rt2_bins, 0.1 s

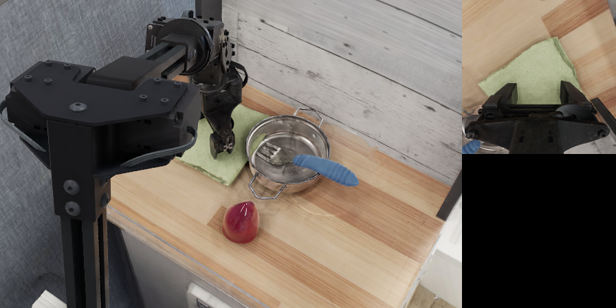R 335 140 20, 1 2 -100, 51 86 2, 52. Camera -18 -132 612, 47 32 -82, 56 -83 0

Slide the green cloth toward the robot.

0 124 128 128 128 127 128 0
